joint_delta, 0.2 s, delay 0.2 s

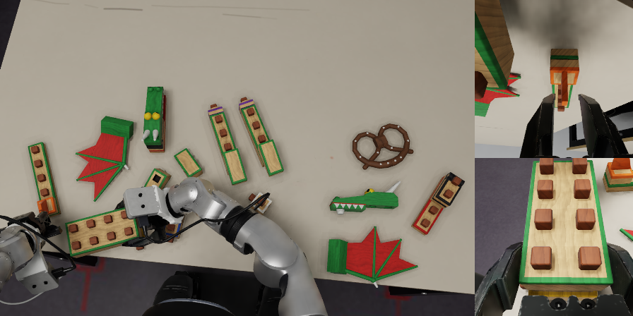R joints -77 4 71 51 43 1 52, 215 195 64, -31 82 -48, 94 35 -1, 63. L joints -57 122 -77 -18 51 -26 -21, 212 349 76, 46 19 -87, -41 91 -1, 20. Camera 99 -30 919, 30 3 -95, 9 -100 0

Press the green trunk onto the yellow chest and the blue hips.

R497474494446504549482459
